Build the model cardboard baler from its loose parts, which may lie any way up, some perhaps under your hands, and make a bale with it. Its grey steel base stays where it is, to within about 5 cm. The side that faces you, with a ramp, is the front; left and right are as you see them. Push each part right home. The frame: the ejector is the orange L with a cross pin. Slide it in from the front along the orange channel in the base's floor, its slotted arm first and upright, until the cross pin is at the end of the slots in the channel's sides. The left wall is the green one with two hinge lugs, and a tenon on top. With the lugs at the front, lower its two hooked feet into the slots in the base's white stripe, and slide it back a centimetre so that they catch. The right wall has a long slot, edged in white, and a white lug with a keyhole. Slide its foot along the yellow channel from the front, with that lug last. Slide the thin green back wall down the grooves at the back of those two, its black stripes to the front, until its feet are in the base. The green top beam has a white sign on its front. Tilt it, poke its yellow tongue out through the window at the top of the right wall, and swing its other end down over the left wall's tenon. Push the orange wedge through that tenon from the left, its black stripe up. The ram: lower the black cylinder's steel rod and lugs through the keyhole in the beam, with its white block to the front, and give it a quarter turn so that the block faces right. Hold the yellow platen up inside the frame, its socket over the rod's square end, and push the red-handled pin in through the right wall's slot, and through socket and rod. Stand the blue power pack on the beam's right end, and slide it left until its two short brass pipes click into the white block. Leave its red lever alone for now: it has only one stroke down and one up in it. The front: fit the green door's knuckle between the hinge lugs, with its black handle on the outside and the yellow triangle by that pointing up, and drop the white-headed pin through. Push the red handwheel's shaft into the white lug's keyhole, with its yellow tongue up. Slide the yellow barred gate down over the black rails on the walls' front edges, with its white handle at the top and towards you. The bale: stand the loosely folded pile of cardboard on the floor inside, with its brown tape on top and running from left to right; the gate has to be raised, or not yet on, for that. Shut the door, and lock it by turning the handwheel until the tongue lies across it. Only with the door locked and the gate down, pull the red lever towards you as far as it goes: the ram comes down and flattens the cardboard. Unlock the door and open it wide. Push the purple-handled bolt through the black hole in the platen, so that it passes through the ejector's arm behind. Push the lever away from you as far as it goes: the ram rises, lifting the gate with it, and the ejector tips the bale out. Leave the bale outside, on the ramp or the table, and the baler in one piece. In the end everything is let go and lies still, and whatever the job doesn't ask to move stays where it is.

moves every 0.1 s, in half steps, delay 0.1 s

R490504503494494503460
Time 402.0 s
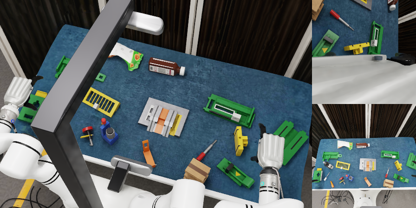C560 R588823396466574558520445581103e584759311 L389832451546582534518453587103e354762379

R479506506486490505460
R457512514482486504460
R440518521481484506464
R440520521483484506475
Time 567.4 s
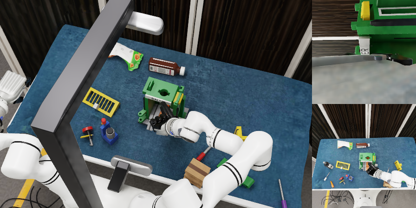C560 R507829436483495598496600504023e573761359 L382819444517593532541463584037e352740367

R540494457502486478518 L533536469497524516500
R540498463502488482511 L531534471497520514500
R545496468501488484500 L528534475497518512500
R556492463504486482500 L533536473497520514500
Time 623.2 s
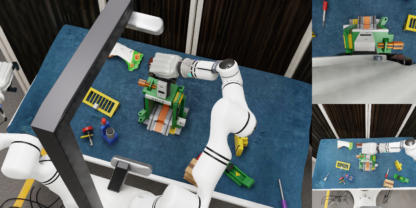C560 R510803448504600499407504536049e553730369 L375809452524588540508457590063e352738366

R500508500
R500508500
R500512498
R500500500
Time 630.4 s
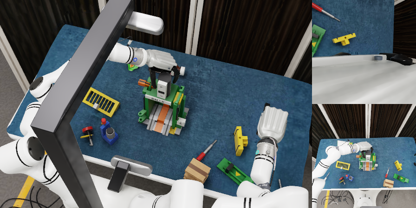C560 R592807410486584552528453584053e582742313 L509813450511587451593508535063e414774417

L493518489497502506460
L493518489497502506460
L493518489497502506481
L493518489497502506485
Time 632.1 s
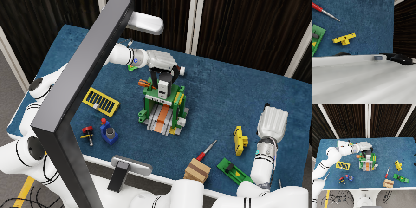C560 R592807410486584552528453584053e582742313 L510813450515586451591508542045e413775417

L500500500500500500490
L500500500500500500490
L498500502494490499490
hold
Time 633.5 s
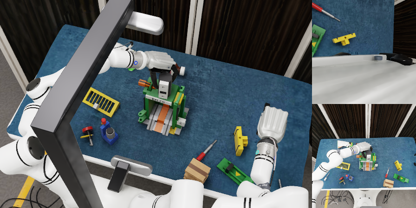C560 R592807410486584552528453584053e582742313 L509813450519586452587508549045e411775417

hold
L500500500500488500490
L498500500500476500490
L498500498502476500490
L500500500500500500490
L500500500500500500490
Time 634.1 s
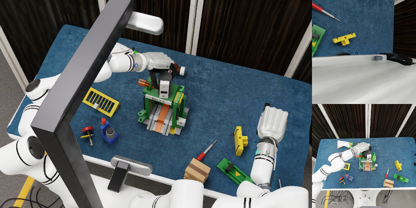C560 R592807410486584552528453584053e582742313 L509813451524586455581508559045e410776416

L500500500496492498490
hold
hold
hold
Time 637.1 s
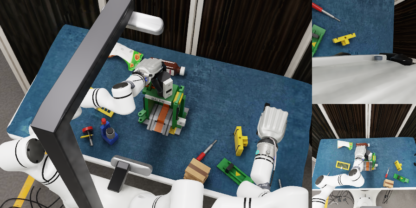C560 R592807410486584552528453584053e582742313 L507812450550585482522508597045e431778413

L498498498502472500490
L498498498502470500490
L498498498500470502490e549474486
L498498498500470502490e549468486
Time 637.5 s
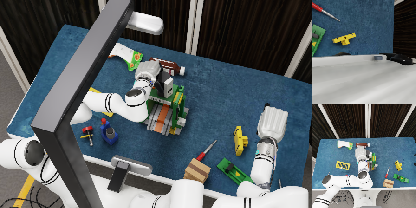C560 R592807410486584552528453584053e582742313 L507813450552585493501508600045e441776410

L498498498502470502490
L498498498502474502490
L498498498500480502490
L498498500500480500490
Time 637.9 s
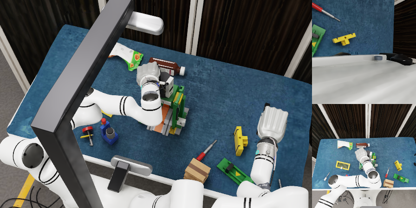C560 R592807410486584552528453584053e582742313 L507813449552585503482508598045e450772406

L498498500500480500490
L498498498500480500490e530472485
L498498498500480500490e530468483
L498498498500480502490
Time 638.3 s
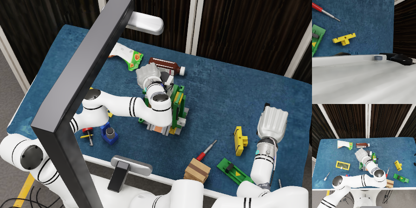C560 R592807410486584552528453584053e582742313 L507812449552585510468508595045e456768402

L498498498500480502490
L498498498502480502490
L500500500500500500490
L500500500500500500490
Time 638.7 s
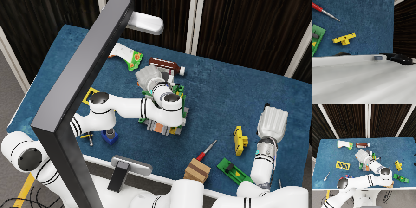C560 R592807410486584552528453584053e582742313 L507812449550585515458508591045e461765397

hold
hold
hold
hold
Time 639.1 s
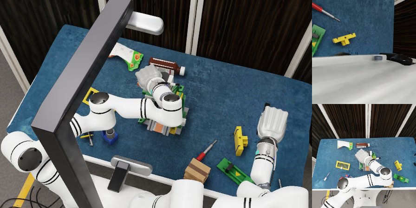C560 R592807410486584552528453584053e582742313 L507813449550585516458508590045e461765397

R500498500503506512477 L500500500500500500516
R500498500508512527477 L500500500500500500516
R500498500509516533489 L490494497500500500512
R500500498507516533500 L481488492
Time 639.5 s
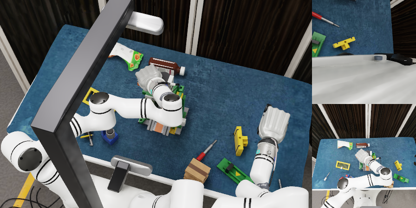C560 R592807410479581555537454581035e582742312 L507812449550585516458508590051e461765398

R496502498507516535500 L463478489
R498504498507518537500 L453474484
R498506496507520537500 L451478508512492497500e467494533
R497508494507520537500 L453484532525488492500e467500529
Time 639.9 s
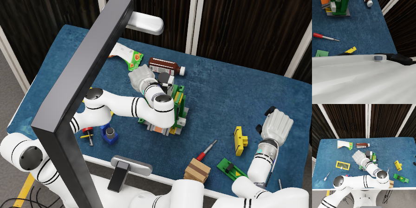C560 R592807409468571563557462573035e582743312 L500808446551584518457507590051e456766402

R497512494505518531500 L449492550524490498500
R501514494504516524500 L449496558518490500500
R500514496506514523500 L452496560518490500500
R498508498505508514500 L470498537512494499500
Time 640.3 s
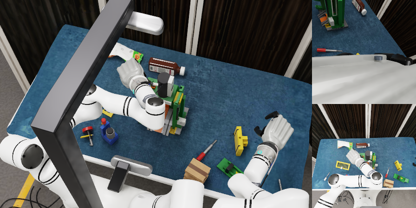C560 R592809408462561569572473564035e583745312 L490806456551579534449495586052e450767407

R500514496503510514500 L469500535508496501500
R503518494502514518500 L460496546510496503500e468492521
R501524492502516522500 L446496559514494503500e462492525
R498514498503510514500 L466498537508498503500
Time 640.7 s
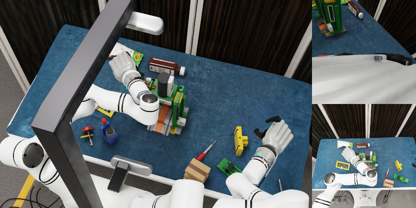C560 R593813407462556574580481557035e583748312 L483806465549576542446489583052e445767411

R498520496503510514500 L465498535508498503500
R501530494502514518500 L458494542510498505500
R503542490500518520500 L443494553512496505500
R505526494501512512500 L467496533506498503500
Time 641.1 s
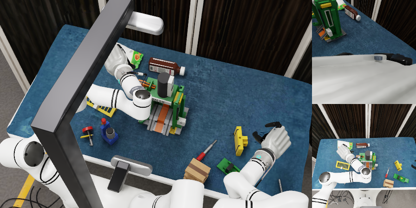C560 R593818405462551577587490549035e584752312 L475805473546574548444482581052e438767414

R503532492501514510500 L465496533506498505500
R503548486499520512500 L456494540507500507500
R500566482499522516500 L439492551511498507500
R499542490499514512500 L461494533508500505500
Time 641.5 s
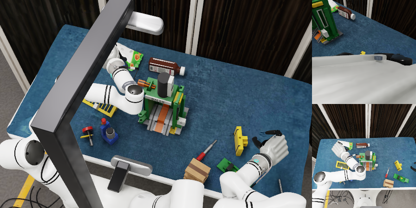C560 R594826403468548582592497538035e584760314 L466804481543573553443476579052e432767416

R495546488497514508500e498542520 L463494529506500505500
R494558483497520506500 L456490536508502505500
R482576478495524510500 L440488545509500507500
R485552485497516508500 L459492530505500507500
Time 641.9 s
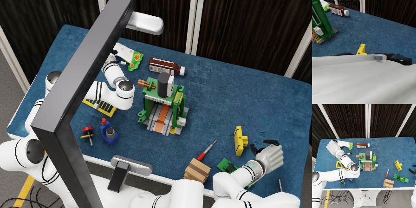C560 R593836399476547585596503526035e583771318 L457802488541571557444470577052e424767418

R479548488498516504500 L459490526507502507500
R473554485496522500500 L453486534509506507500
R457570484494524503500 L436484540509504509500e443480507
R469548491496516502500 L459488526505502507500e463482505
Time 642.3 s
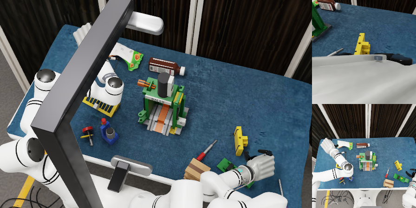C560 R589847396487549586599505512035e579785322 L448799494539569561447463576052e415766419

R476532500498510496500 L458484522507504507500
R479526508501512490500 L451480528509510507500
R471532511503512492500 L431474534511508511500
R479520508502508496500 L456484520507506509500
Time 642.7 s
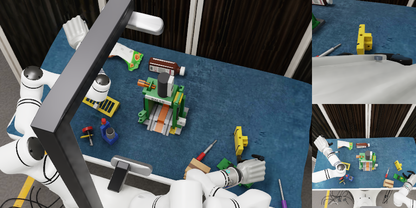C560 R585854396497550587600502502035e571796328 L439795500539567563451456576052e405762419

R489514513 L459482512507510509500
R496512520500502496500 L453474514511516509500
R494516526 L432466516513514511500
R494510518 L432472500515520515500
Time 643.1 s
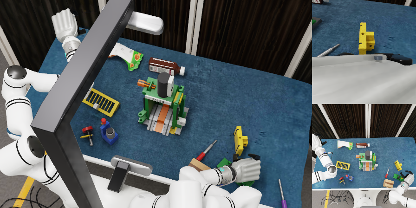C560 R583857399501550587600499499035e567801332 L429789503540564566460448575052e393758417

R497504508e490510495 L433474484516524518500
Re493510491 L447490483509516515500
L454504472505514514500
L454512460505518516500
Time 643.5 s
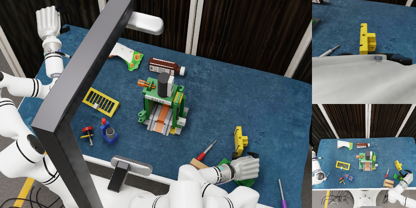C560 R583857400501549587600499500035e565803332 L418784501543561566475438574052e378753410

L440518454504516518500
L442526452502512518500
L446532451501508516500
L446534449499508516500
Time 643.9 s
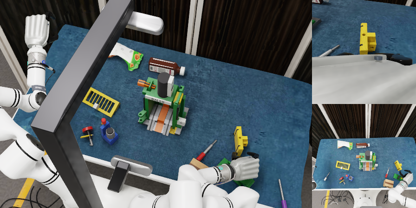C560 R583858400501549587600499499035e565803332 L409787492544563564490433573052e368750402

L463522466499504510500
L463524466497502510500
L460528458497504512500
L444536449495502514500
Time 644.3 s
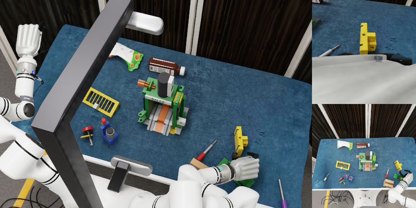C560 R583858400501549587600499499035e565803332 L401791485541566562497433574052e363749396

L463524466495502510500
L467524467495500510500
L462528456493502509500
Re495508491 L449536447491500511500
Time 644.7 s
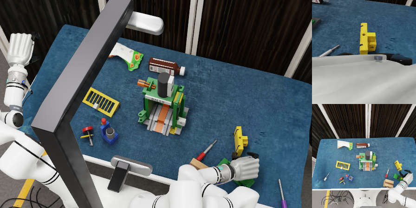C560 R583858400501549587600499499035e565803332 L394796477538571560503434575052e360748391

Re495508491 L465524465495498510500
L469522463493498507500
L464526453489500509500
L451534445487498511500
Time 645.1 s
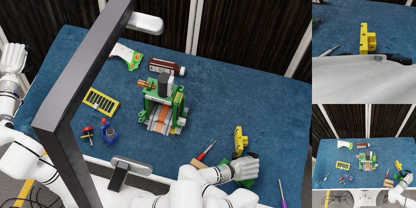C560 R583858400501549587600499499035e565804331 L387801469533575557507438578052e357746387

L467522465491498507500
L475518468489498505500
L479516466489498505500
L475522464487496507500
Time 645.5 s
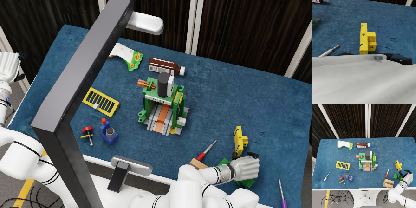C560 R583858400501549587600499499035e565804331 L380805462529580552509444582052e356743383

L481518470489498505500
L484514476492498503500
L486512481492498503500
L491510487
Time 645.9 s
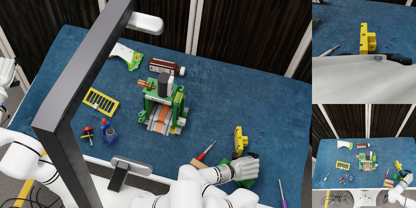C560 R583858400501549587600499499035e565804331 L377807457526584548509449585052e355740380

L493508487494498501500
L493508485490498501500
L492510483488498503500
L490508483490498503500
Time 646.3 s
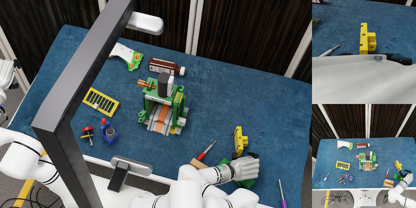C560 R583858400501549587600499499035e565804331 L376808455525586544509453588052e356738380

L493508485492498501500
L495506491494498499500
L497506494
L496504496
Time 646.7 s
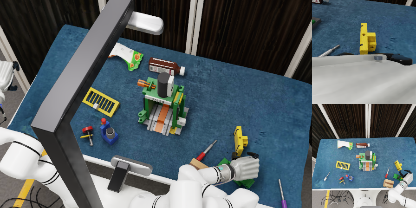C560 R583858400501549587600499499035e565804331 L375809453524588541509456590052e356735379

L498504496
L498504498
L498506498
L496506496
L496504498
L498504498
L498504498
L498504496
L498504496
L498504498
L498504498
L498504496
L498504496
L498504498
L498504498
L498504498
L498504498
L498504498
L498504498
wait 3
R499506512
R500512524
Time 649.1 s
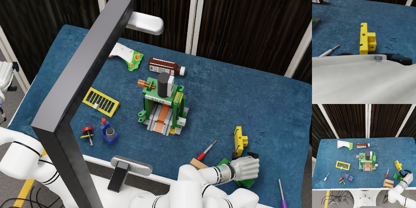C560 R583858400501550587600499499035e564804331 L375809453524588540508457590052e356735379

R497514530
R498512526
R498510520
R498508518
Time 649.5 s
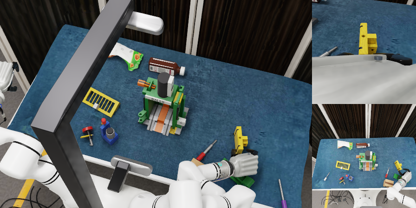C560 R583861405501550587600499499035e562805334 L375809453524588540508457590052e356735379

R499508516
R499506516
R499506516
R499506516e496494524
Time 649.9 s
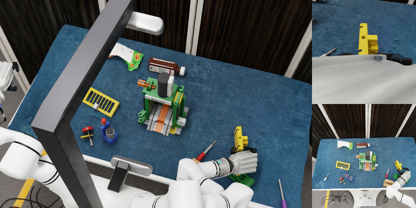C560 R583862408501550587600499499035e561805336 L375809453524588540508457590052e356735379

R497504510500500500466e500494520
R500500504498500498466
R504498500500500498488
R502498502500500498487
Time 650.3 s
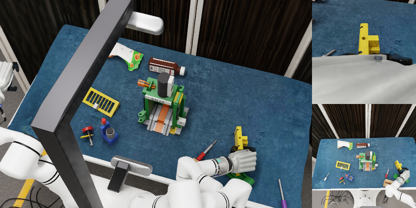C560 R583863409501550587600500499017e561805339 L375809453524588540508457590052e356735379

R500498502500500500487
hold
hold
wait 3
R500470502 L497498506503492494480
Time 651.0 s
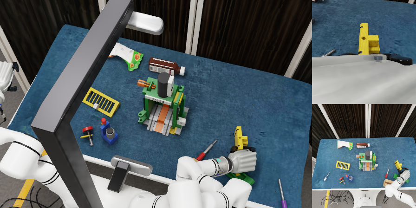C560 R583863409501550587600500499017e561804339 L375809453524588540508457590052e356735379

R500444502 L493496511503486488480
R508426501507490493490 L494486526504480480489
R511424495511482487490 L493480535504476476500
R513446491507484489490 L497482530504484480500
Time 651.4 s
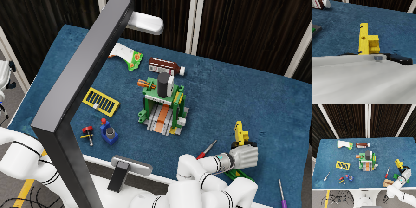C560 R582852410498548588600497504017e565800338 L372809456527586544494456590035e356736380

R505448492507482489490 L497482530502484480500
R495438493509476487490 L495478538500478478500
R497448494507482489490 L499478532502484482500
R493448493507482489490 L505476533502486482500
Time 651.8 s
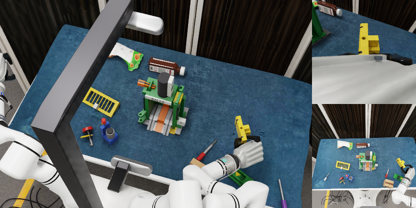C560 R582841409489543590598488517017e572794333 L371806462533581548475458587035e358735383

R480440496509476487490e523472466 L503474534498480478500
R484448495509480489490e517480467 L507474533500484482500
R478454494509480489490 L509474531500486482500
R468446497511476487490 L509474531498482478500
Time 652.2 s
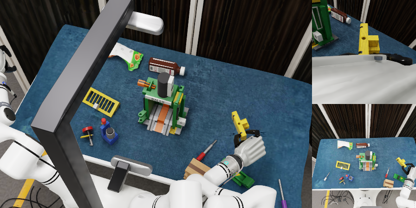C560 R579830408479539590593479530017e576789328 L371802468537577552460463584035e361731385

R472450499509480489490 L511472529500486480500
R470454497509482489490 L516474528500486480500
R460450500511478489490e508486481 L516474528498482478500
R460454500511480491490e506490478 L518472526500486480500
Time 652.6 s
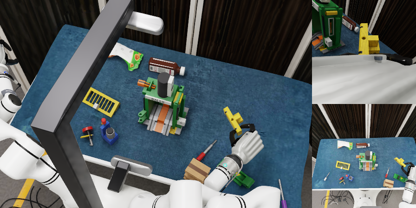C560 R572820409469535589585469542017e579785327 L372798473541573555445472578035e364727388

R458460500511482491490 L520472524500486480500
R449458503511480489490 L520476524498484478500
R451458504511480489490 L524476524498486480500
R449460505511480489490 L526478520498486480500
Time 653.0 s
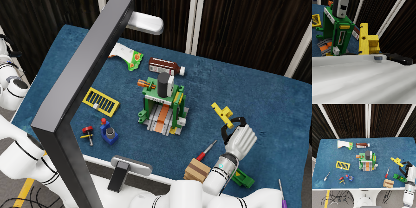C560 R563811409459530586577460550017e579783325 L375794477545568558433482572035e368723390

R443462507513480487490 L529478517500484478500
R443464509513480489490e496508498 L531478515500486478500
R441470511513480489490e494512497 L531482513498486480500
R439472510515480489490 L535484511498486478500
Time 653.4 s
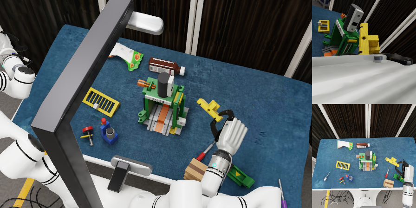C560 R552803411450527582565449557017e579783327 L380791480548562562424494564035e371720392

R439472510515482489490 L537484509500488478500
R432476514513480489490 L540488506498486478500
R430480516515480489490 L542490504498484478500
R430482516515482489490 L544492502498486478500
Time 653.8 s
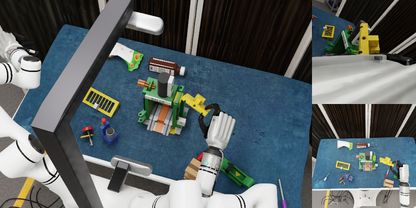C560 R540798413442523578553439558017e578786330 L387789481550556566418508556035e374720394

R430486518515482489490 L546494498498486478500
R426488519515480487490 L551496495496486478500
R430492520515482487490 L553496495496488478500
R430494520517482488490 L555496491496486478500
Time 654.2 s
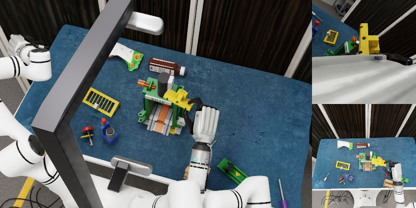C560 R526795417434521572540429558017e574789337 L396789480552550570415523547035e378720398

R428498521517482488490 L559498487496484478500
R434500520515484489490 L558500485496486480500
R444504519515486489490 L560502481496486478500
R450506518515486489490 L566502478496484476500
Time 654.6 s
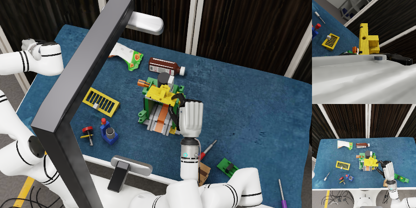C560 R513795421428520567527420553017e570793344 L407789478551543574415537537035e382722403

R461506514511490491490 L560502479496488480500
R471504509509492493490 L559502475496490482500
R477504508509492495490 L563502472494486479500
R481504508507492495490 L567502470494488479500
